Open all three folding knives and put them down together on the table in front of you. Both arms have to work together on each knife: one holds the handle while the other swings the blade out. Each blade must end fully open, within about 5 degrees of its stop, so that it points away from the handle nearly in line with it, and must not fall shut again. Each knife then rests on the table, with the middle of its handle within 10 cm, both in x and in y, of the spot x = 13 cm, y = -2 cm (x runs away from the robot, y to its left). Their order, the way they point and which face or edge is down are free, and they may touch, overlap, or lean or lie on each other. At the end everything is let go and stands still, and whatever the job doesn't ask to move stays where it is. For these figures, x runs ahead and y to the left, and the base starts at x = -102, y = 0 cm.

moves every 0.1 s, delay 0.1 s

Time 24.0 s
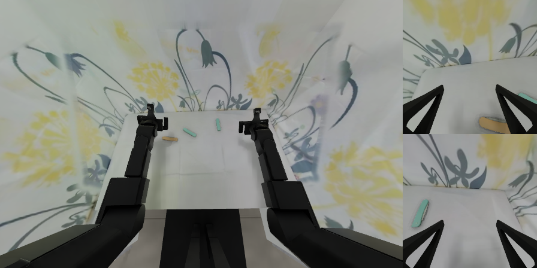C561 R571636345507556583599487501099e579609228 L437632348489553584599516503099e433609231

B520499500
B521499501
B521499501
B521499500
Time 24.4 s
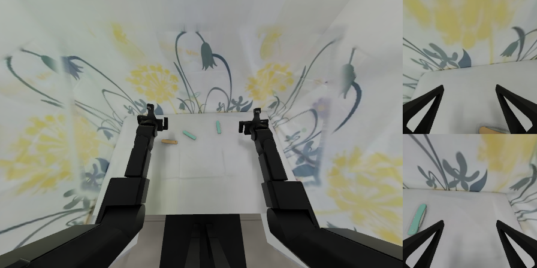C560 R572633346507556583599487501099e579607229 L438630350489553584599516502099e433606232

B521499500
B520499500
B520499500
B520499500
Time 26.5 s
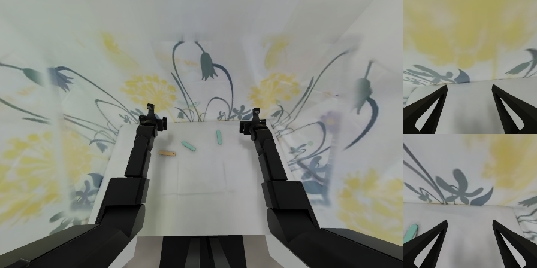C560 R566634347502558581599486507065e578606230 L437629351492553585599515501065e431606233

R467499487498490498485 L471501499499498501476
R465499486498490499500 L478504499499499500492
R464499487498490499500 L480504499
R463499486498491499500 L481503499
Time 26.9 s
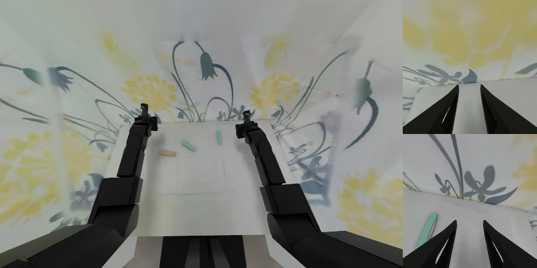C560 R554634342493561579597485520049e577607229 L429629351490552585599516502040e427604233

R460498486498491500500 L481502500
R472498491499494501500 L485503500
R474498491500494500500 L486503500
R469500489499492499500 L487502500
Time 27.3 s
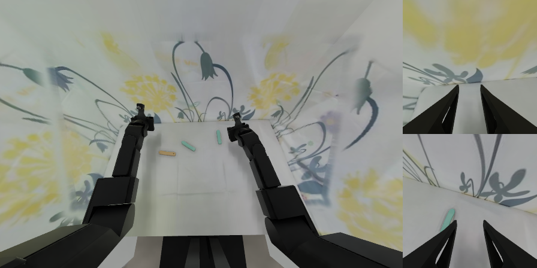C560 R544634339487563577594484529049e575607228 L425629351490552585599516501040e424604233

R459500485497490500500 L484502500
R472500490498494500500 L486502500
R474498491500494500500 L488502499
R469499488499492499500 L488503499
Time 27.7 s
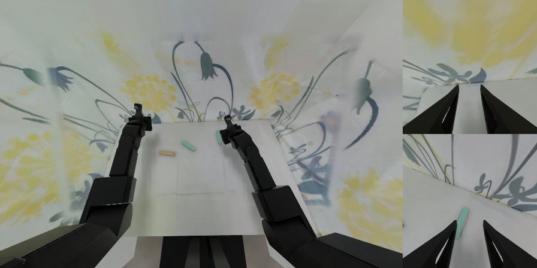C560 R533635335480565573591484539049e573608228 L423629351490552585599516502040e423603233

R459500485497490500500 L486502499
R457499485497490501500 L485503499
R460499487498490500500 L487502500
R461499487499491499500 L488502500
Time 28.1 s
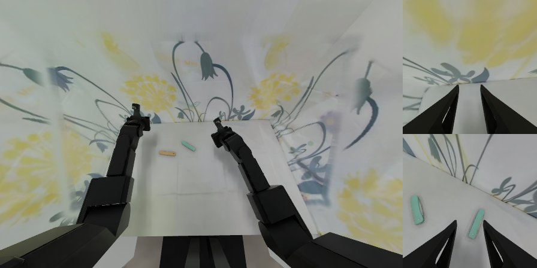C560 R518636329471569566584485552049e570608229 L420629351490553584599516501040e421602233

R475498493500495500500 L490502500
R473499492499494501500 L491502500
R469501490498492499500 L493502500
R460502487497490499500 L493501500
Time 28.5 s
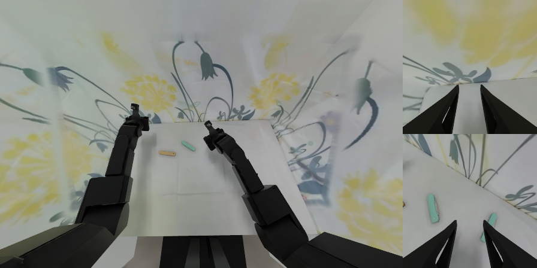C560 R508637325466571562579485560049e566609230 L419629351490553584599516502040e421602233

R458499489498490500500 L494501500
R462502490498491500500e492499515 L494501500
R463505489497491499500e493499516 L495501499
R476504493498493499500 L497501499
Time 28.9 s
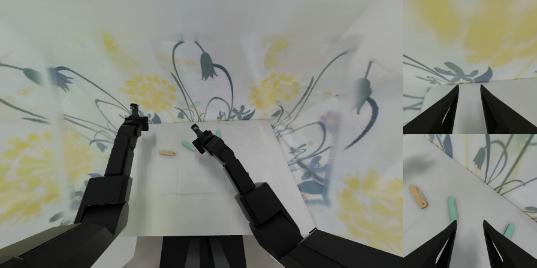C560 R493637320459573555570486570049e563609233 L418629351490553584599516502040e420602233

R476504494498494499500
R469505490497492499500
R462504488497490499500
R462504489497489499500e490496522
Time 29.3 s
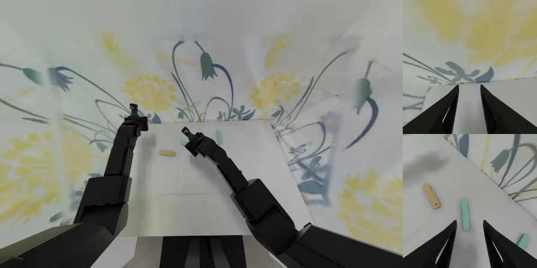C560 R480638315453575547561489579049e559608239 L417629351489553584599516502040e420602233

R464506490496488499500e492495527
R477507494498491498500
R479508494497492498500
R473509489496488498500
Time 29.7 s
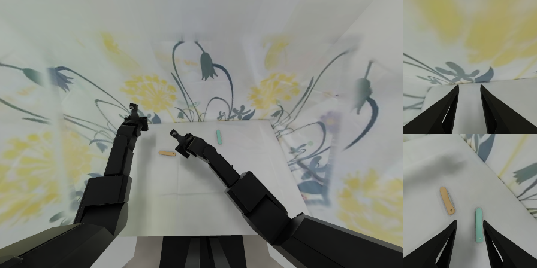C560 R472640313450577539551490585049e556607246 L417629351489553584599516502040e420602233

R470507492496486498500e492491530
R476506495496487498500e495490532
R490507499499492497500
R493509498498493498500
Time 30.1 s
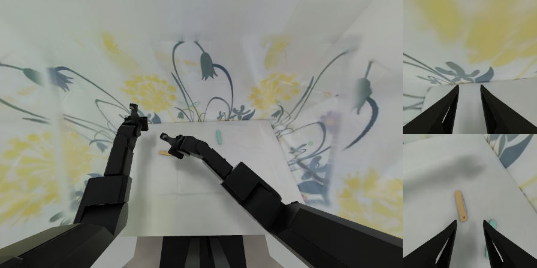C560 R463642311446579527536493593049e554604254 L417629351489553584599516502040e420602233

R489509494496490498500
R490507498497492498500
R490503502498493499500e498490524
R491505498498492499500e499489523
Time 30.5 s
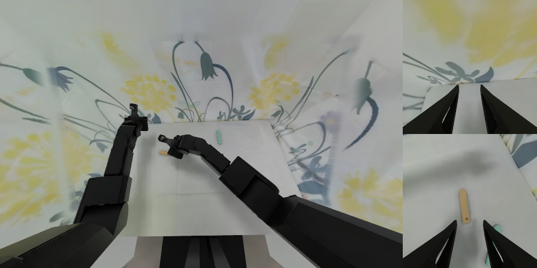C560 R459644308443581516525498597049e553602259 L417629351489553584599516502040e420602233

R497509500499492496500
R500508500498496498500
R499509499498495498500
R498508499498494499500
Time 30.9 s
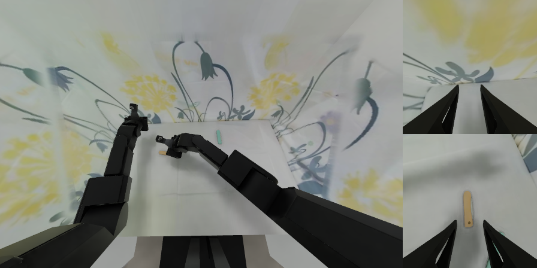C560 R458647307444582510516499599049e552599265 L417629351489553584599516502040e420602233

R498507502499496499500
R498503501e500493513
R497502499e500495509
R501501502
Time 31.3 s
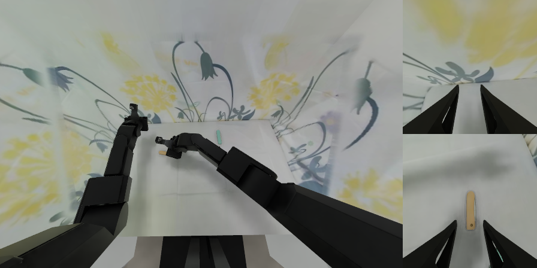C560 R456647306443582506511501599049e552597268 L417629351489553584599516502040e420602233

R503502503
R503502503
R503502503
R503502503
R503501502
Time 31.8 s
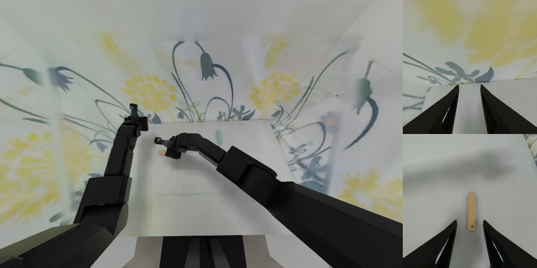C560 R456647306444582506511501599049e552597269 L417629351489553584599516502040e420602233

R502501501
hold
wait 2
R505508500500500500492
R508515501500499500492
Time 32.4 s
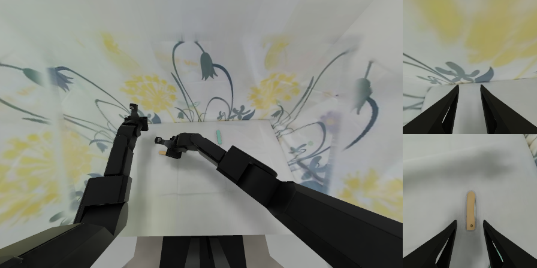C560 R456648307443582507512500599046e552597269 L417629351489553584599516502040e420602233

R509516500
R507515499
R501511498
R500511497
